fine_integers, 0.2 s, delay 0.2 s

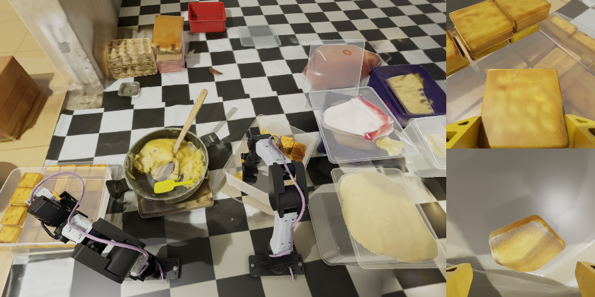R 366 -141 48, -1 22 -97, -100 1 1, 79. L 206 572 144, 51 68 -52, 80 -60 1, 58. Camera -108 -17 967, 55 -3 -83, -3 -100 1
36629,-14077,4800,-20958,21203,2534,7901,20569,57243,14369,-21605,-10845,-12154,5838

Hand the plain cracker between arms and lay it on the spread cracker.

36458,-13765,3821,-20970,21220,2527,7944,20569,57243,14369,-21605,-10845,-12154,5582
